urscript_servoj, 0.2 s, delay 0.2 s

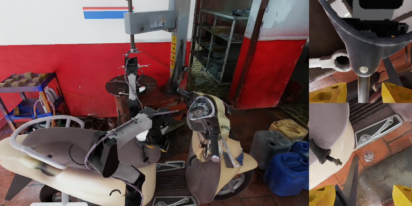R joints 44 60 57 -74 -3 -18, 131 -170 158, 13 21 -97, 88 -47 2, 52. L joints 91 104 65 -53 0 30, -5 619 25, 0 -2 -100, 88 -48 1, 31. Camera 57 -787 817, 8 84 -53, 100 -9 0
servoj([0.7620, 1.0399, 0.9972, -1.2876, -0.0530, -0.3060]) # right
rq_move(113) # right
servoj([1.5810, 1.8148, 1.1424, -0.9190, 0.0049, 0.5166]) # left
rq_move(170) # left

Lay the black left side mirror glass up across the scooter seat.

servoj([0.7524, 1.0413, 1.0034, -1.2863, -0.0793, -0.3239]) # right
rq_move(112) # right
